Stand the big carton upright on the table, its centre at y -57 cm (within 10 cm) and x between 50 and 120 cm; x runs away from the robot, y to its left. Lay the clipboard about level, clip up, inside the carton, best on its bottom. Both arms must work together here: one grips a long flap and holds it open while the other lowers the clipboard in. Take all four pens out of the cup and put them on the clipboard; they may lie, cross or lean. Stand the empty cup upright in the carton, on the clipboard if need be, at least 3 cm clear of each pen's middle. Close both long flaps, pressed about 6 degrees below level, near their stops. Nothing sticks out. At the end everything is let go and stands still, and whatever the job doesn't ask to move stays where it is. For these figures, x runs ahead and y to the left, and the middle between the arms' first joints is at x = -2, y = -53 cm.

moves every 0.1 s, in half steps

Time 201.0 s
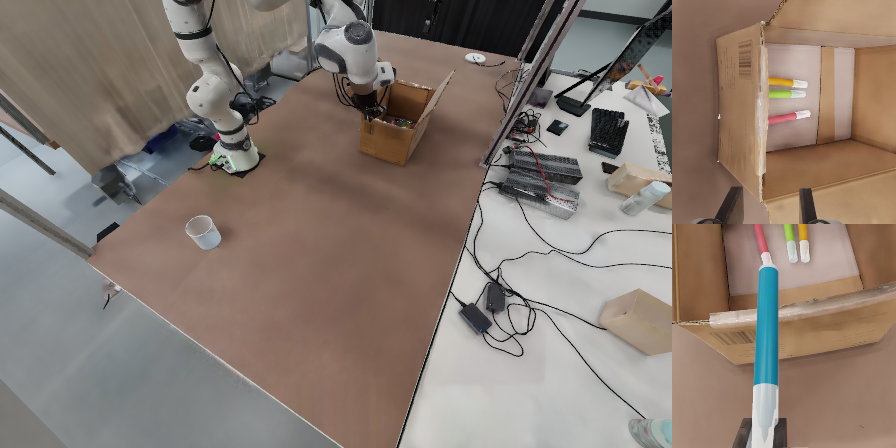C555 R532649474519591537580507441015e411547482 L598620584475585454459448425034e535547704

R583506585504476486490
R583506585504478486490
R582506588504480488490
R580506588505482490490
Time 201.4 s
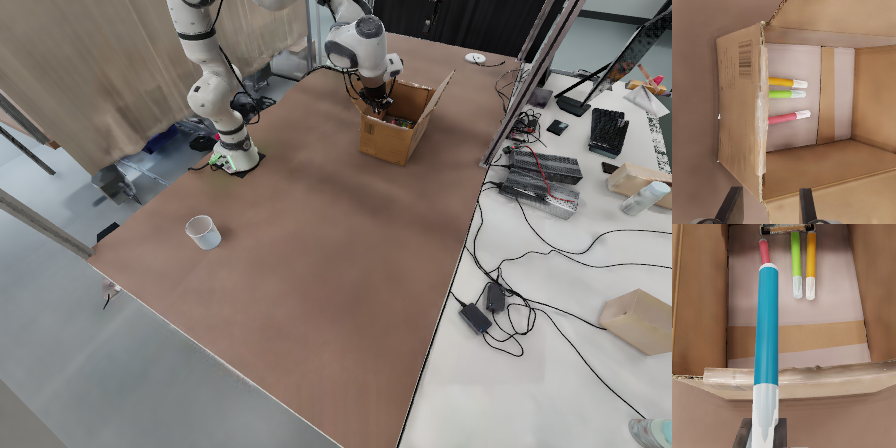C555 R541649485521590538586502448015e417548483 L598620584475585454459448425034e535547704

R577506591506486492490
R578506593506488494490
R574508595505492496490
R573510597506496498490
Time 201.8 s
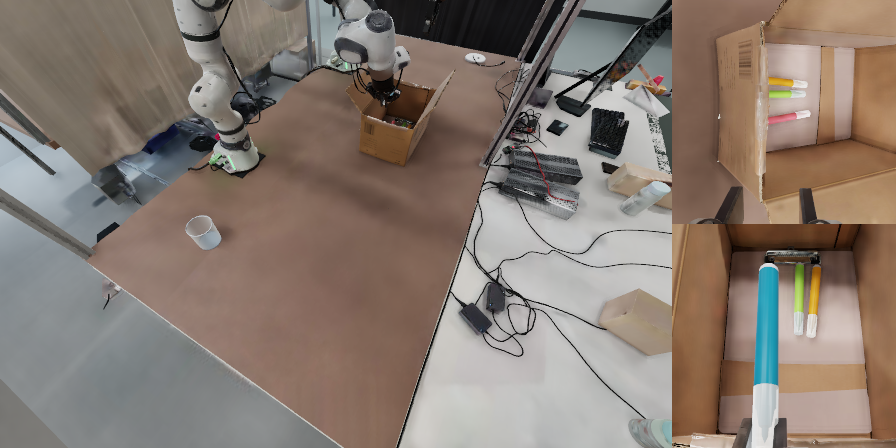C555 R549649497522589539588499453015e422550484 L598620584475585454459448425034e535547704

R570518596
R570526594
R566542589
R564554585
